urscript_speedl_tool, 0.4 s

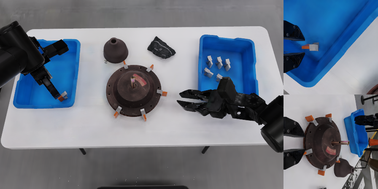R 150 729 279, -76 55 34, 40 0 92, 25. L -350 795 329, 8 98 -20, 65 -20 -74, 25. Camera 864, 0 93 38, 100 0 0

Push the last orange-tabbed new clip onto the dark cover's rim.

speedl(in_tool([0.000, 0.000, 0.000, 0.00, 0.00, 0.00]), a=5) # right
rq_move(193) # right
speedl(in_tool([-0.004, 0.001, 0.072, -0.01, 0.00, -0.09]), a=5) # left
rq_move(194) # left
